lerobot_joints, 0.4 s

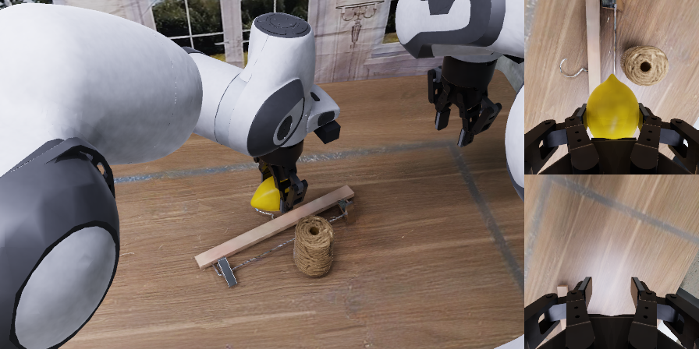R joints -3 -3 -14 -127 -6 119 13, 470 -410 253, -11 -6 -99, -94 -33 12, 45. L joints -33 11 -6 -122 1 133 -14, 442 -103 183, 0 0 -100, -94 -34 0, 52. Camera -89 13 879, 63 -11 -77, -17 -99 0
{"right_j1.pos": -2.7, "right_j2.pos": -2.5, "right_j3.pos": -13.9, "right_j4.pos": -127.1, "right_j5.pos": -6.3, "right_j6.pos": 119.2, "right_j7.pos": 12.5, "right_grip.pos": 53, "left_j1.pos": -32.7, "left_j2.pos": 11.1, "left_j3.pos": -6.0, "left_j4.pos": -122.0, "left_j5.pos": 1.3, "left_j6.pos": 132.9, "left_j7.pos": -14.5, "left_grip.pos": 62}

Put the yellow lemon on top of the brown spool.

{"right_j1.pos": -2.7, "right_j2.pos": -2.5, "right_j3.pos": -13.9, "right_j4.pos": -127.1, "right_j5.pos": -6.3, "right_j6.pos": 119.2, "right_j7.pos": 12.5, "right_grip.pos": 53, "left_j1.pos": -34.3, "left_j2.pos": 12.1, "left_j3.pos": -7.7, "left_j4.pos": -121.3, "left_j5.pos": 2.0, "left_j6.pos": 133.3, "left_j7.pos": -18.2, "left_grip.pos": 15}
